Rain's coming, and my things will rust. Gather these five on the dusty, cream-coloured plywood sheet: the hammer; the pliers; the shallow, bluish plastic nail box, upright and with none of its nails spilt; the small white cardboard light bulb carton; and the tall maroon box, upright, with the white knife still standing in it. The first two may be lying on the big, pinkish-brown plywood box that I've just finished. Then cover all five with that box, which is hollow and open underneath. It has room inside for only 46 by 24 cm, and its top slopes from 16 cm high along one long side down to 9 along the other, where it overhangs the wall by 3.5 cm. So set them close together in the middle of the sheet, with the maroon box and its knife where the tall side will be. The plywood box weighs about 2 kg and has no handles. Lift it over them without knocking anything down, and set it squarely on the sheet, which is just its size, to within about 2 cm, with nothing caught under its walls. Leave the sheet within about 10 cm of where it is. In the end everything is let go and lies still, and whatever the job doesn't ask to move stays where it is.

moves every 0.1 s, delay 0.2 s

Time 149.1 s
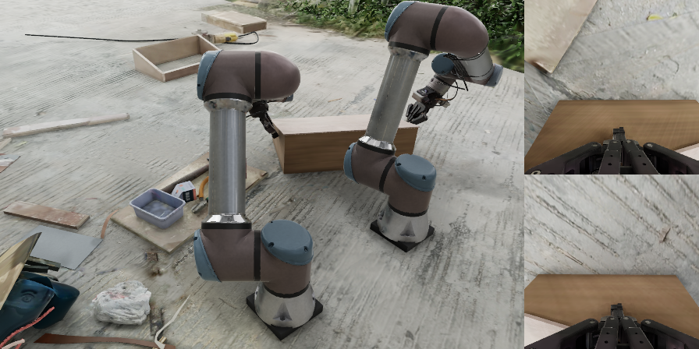C533 R645685624451587494511500401000 L515686606549587505489500599000

R495500499 L503497501
R495500499 L503497501
R495500499 L504497501
R494500499 L504497501
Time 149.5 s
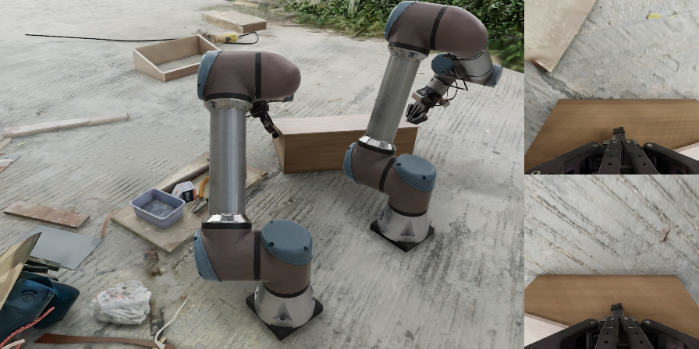C533 R645685624451587495511500401000 L515686606549587505489500599000

R494500499 L505497501
R494500499 L505497501
R494500499 L505497501
R494500499 L505497501
R494500499 L505497501
R494500499 L505497501
R494500499 L505497501
R494500499 L505497501
R494500499 L505497501
R494500499 L505497501
R494500499 L505497501
R494500499 L505497501
R494500499 L505497501
R494500499 L505497501
R494498499 L505496501
R494496499 L505494501
R493489499 L503487499500500499500
R492483499 L502480498
R488469499499498501500 L498466494500499499500
R484457499 L494454492
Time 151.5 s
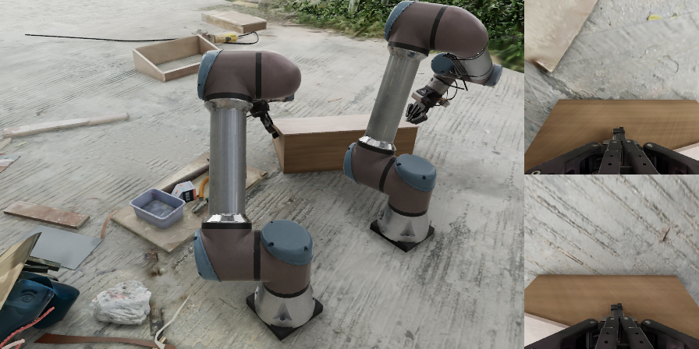C533 R645685624451587495511500401000 L515686606549587505488500599000

R477443497500496502500 L487439485501497499500
R471432496500495502500 L481429479501496499500
R463424494500494501500 L474421472501495499500
R469440496500495501500 L479437477501496499500
